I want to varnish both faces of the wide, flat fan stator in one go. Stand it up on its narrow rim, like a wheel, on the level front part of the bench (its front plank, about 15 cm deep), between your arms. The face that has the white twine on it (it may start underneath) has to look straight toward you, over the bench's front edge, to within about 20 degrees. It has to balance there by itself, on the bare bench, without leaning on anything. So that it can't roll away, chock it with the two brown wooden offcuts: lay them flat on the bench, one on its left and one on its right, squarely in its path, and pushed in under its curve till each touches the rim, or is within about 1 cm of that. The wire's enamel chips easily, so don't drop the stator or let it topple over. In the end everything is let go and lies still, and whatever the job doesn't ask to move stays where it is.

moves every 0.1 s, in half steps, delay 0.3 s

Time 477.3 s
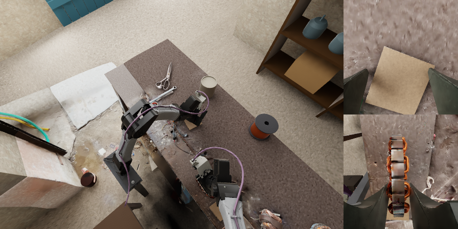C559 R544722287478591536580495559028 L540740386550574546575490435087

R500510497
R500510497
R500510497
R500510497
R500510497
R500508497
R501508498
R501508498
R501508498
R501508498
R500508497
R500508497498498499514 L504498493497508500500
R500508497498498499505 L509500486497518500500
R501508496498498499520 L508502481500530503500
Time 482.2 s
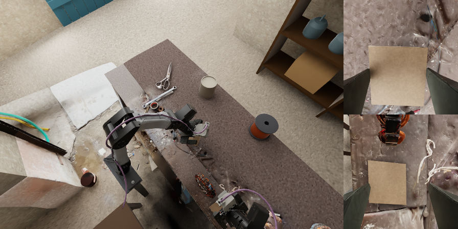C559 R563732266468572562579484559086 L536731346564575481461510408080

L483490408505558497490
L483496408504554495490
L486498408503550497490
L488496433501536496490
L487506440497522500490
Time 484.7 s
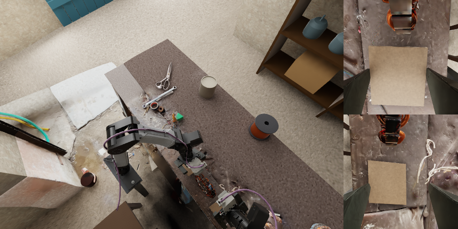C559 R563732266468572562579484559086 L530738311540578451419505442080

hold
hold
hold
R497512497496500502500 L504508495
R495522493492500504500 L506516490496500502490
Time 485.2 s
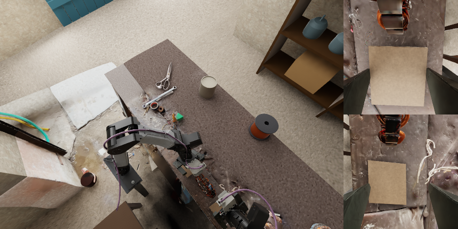C559 R563732266468572562579484559086 L529739310539578451419504441080

R493538489485500508500 L508524481493500505490
R490550487481500510500 L509526476494500508490
R491542489485500508500 L509514479493500505490
R492536491486500507500 L515504479
R492534491486500507500 L521496481
R492534491486500507500 L522494480
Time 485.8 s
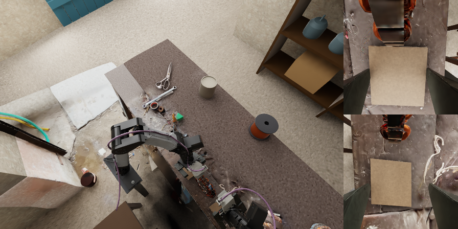C559 R562737264466575557580491560086 L530743307536578450419500442080

R495524493491500505500 L519494487
R495518496493500505500 L523492491
R495516496495500503500 L525492489
R495518496493500505500 L526492488
R495518496493500505500 L525492489
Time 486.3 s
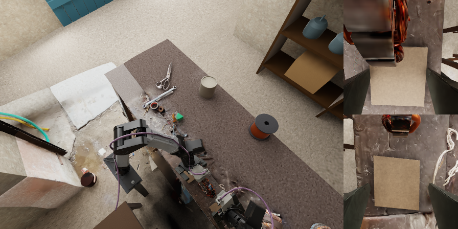C559 R561740263463576553580497560086 L532744303536578448419499441080

R496516499495500503500 L524492494
R497510500 L525492495
R497510500 L523492498
R497510500 L520492501
R497510500 L519492505
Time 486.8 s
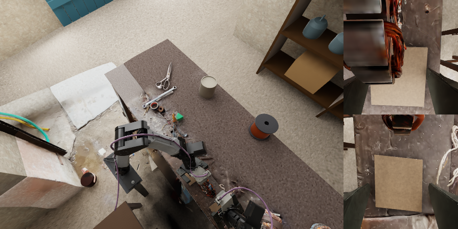C559 R561742262463577552580499560086 L533744301536577447419498442080

R497506500 L519492505
R497504500 L519492505
L519492505
L516492506
L510494503
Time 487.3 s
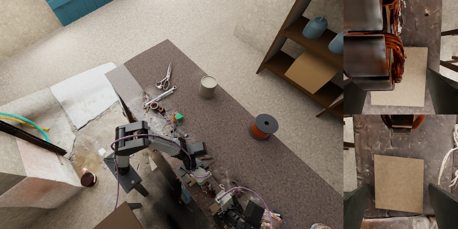C559 R561743262462577551580500560086 L534744300536577447419498442080

L507494501
hold
hold
hold
hold
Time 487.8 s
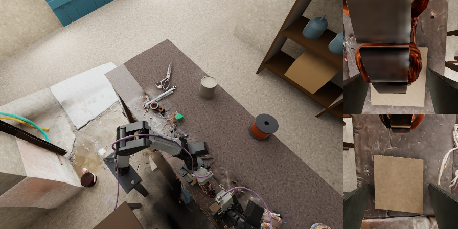C559 R561743262462577551581500559086 L536743301537577449419500441080

hold
R500500500500500500470 L500500500499500502514
R500500500500500500470 L500500500499500502508
R500500500500500500483 L500500500500500500506
R500500500500500500491 L496504499
R500500500500500500491 L493504499
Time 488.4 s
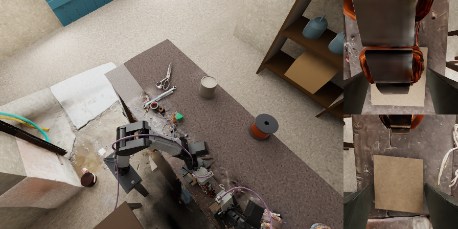C559 R561743262462577551581500559066 L537743301538577449419501441086

R500500500500500500491 L493504499
L496500499
L496496499
L500480500499500494500
L509462502500500487500
L505434509501500483500
L502410520502500478500
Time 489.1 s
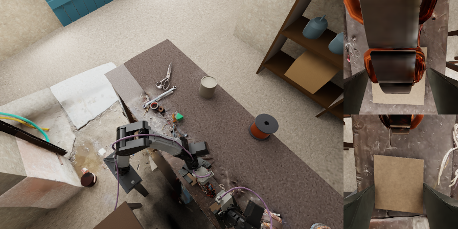C559 R561743262462577551581500559066 L536743301537577449419500441086

R496500505 L487402531501502480500
R494500510 L480408546501502483500
R493500512 L480418549500502484500
R492502516 L487422544501504483500
R492502519 L489428538501506483500
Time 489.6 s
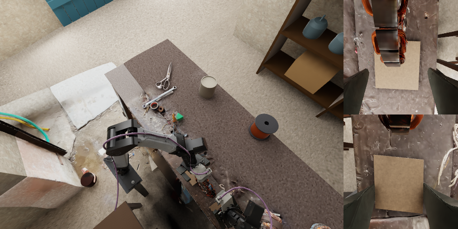C559 R561743263463577551581500559066 L532732304539577449420502440086

R492502519 L492436532500506484500
R493500518 L495442527500506484500
R496500515 L498448522502506486500
R494502516 L500452518502506486500
R495502519 L502456517503504484500
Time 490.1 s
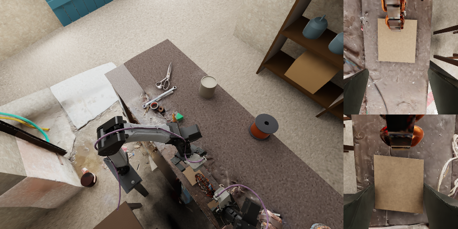C559 R559743265462577552580500559067 L527723311539577449420501440086

R495502519 L502458517502504486500
R496502517 L500460516502504486500
R497502516 L501462514502502486500
R496502515 L505466509500502487500
R494502516 L505468507500502487500
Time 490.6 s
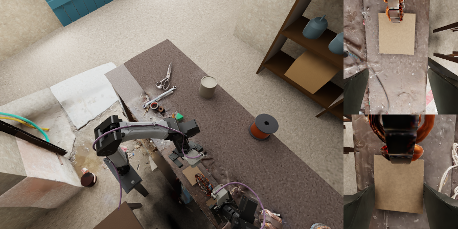C559 R557743268462577552581500559067 L525720314539577449419502441086

R497502513 L508472506500502487500
R499502510 L506474505500502487500
R502502507 L506474505499502489500
R502502507 L506474505499502489500
R502502507 L506478502501502490500
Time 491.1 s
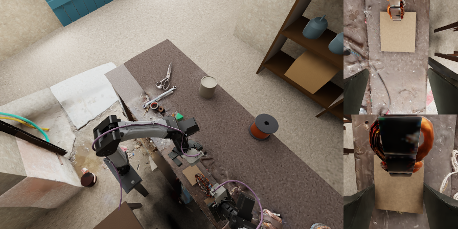C559 R556743269462577552581500559067 L524719315540576449419503441086

R502502507 L504486501501502493500
R503502505 L503494500
R505502504
R503500503
R504500501
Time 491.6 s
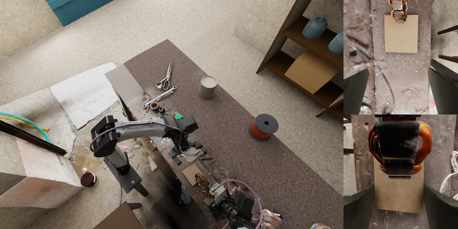C559 R556743270462577552581500559067 L525716315543574449419507442086

R504502501
R504500501
R504500501
R504500501
R504500501
R504500501
hold
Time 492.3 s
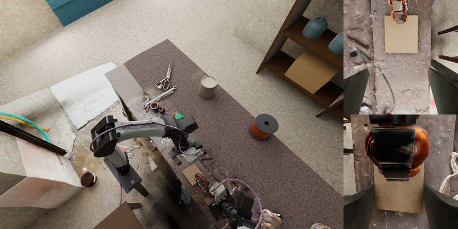C559 R556743270462577551581501559067 L525716315543574448419507442086

R503500500500502500521
R503500500500502500521
R500498500502500501514
R497496500
R496496502
R497496500
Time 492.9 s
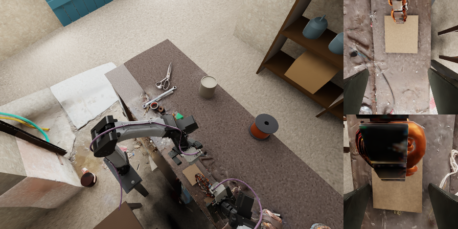C559 R556744270463578551581500559086 L525716315543574448419507442086

R496492502
R497488503504500501500
R498472509510500498500
R501454514517500496500
R509428508522500492500
R515414497524500494500
R527406471517498496500
R537402453513498497500
R544396453515496497500
R545392459519492493500
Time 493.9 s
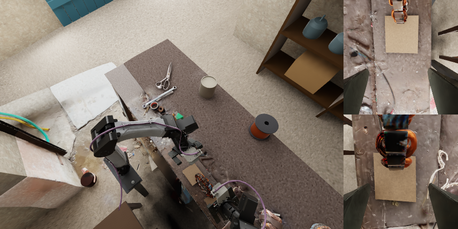C559 R558734267466576555582496557086 L525716315543574448419507442086

R536412473519490493500
R527430486519488493500
R516452500518490494500
R508464509515492494500
R501472511514494496500
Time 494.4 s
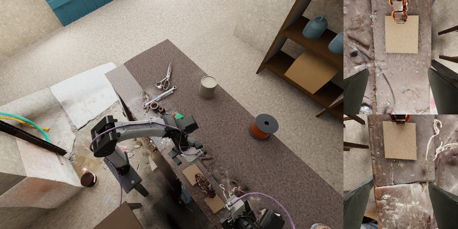C559 R566720254466577554583497556086 L525716315543574448419507442086

R501472511513496497500
R499474510511498499500
R501474508510498498500
R501478508510500498500
R501486506
